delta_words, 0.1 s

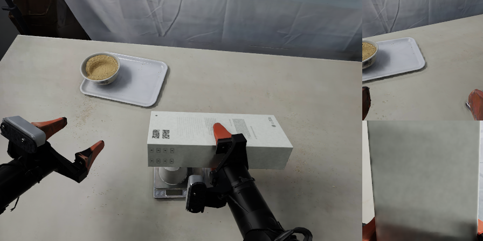R 73 460 210, -24 34 91, 6 -93 36, 62. L -216 458 232, 48 38 79, 85 2 -53, 94. Camera 642, 0 86 50, 100 0 0

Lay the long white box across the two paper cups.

R left 13 up 12 near 10 tipaway 10 cw 1 tipright 3 close 16 L right 0 open 1
